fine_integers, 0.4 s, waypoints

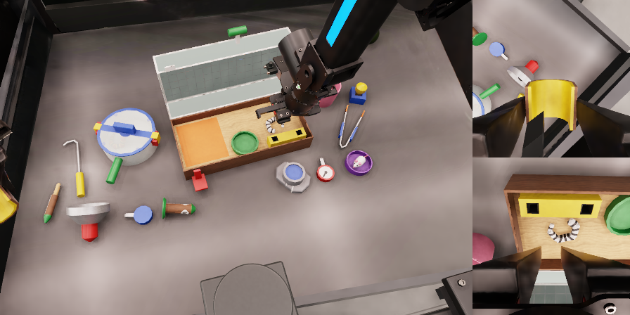R 446 -181 84, 34 3 -94, -8 100 1, 21. L 286 326 264, -15 -9 -98, -55 84 1, 50. Camera 32 38 713, 47 -11 -88, -24 -97 0
44585,-18060,8373,-1028,27928,318,2142,28622,32599,26408,8482,-28472,646,4963

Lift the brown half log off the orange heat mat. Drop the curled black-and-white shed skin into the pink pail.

45960,-17768,4002,-907,27932,297,2200,28797,32745,26518,8392,-28549,593,708
